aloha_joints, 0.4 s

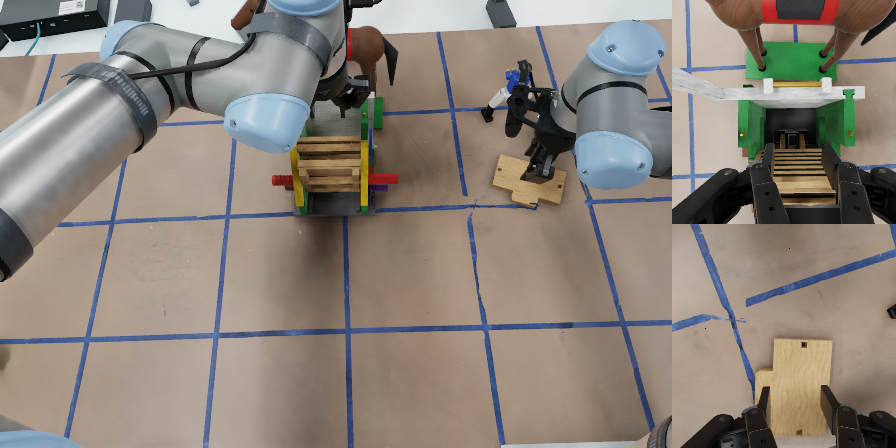R joints 78 -70 107 -133 -88 277, 596 -354 77, 8 2 -100, 95 -31 7, 48. L joints -111 -115 -82 -58 95 -18, 635 15 217, 26 -1 -96, -4 -100 0, 45. Camera 175 -20 791, 40 4 -91, -2 -100 -5
[-1.936, -2.005, -1.436, -1.006, 1.658, -0.321, 0.51, 1.365, -1.221, 1.876, -2.320, -1.534, 4.828, 0.55]

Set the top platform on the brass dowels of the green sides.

[-1.936, -2.005, -1.436, -1.006, 1.658, -0.321, 0.51, 1.273, -1.172, 1.830, -2.244, -1.564, 4.806, 0.55]
